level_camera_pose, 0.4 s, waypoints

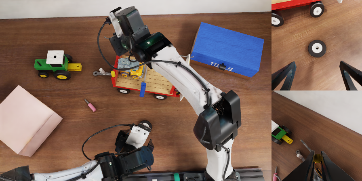R -61 666 460, -43 67 61, 82 0 58, 13. L 15 823 138, 32 70 64, 89 0 -45, 81. Camera 898, 0 93 36, 100 0 0
R485667365457567561582500558013 L504706284532570564589500455081

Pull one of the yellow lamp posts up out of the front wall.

R485664364455565561581500559007 L504706285532570564589500455080
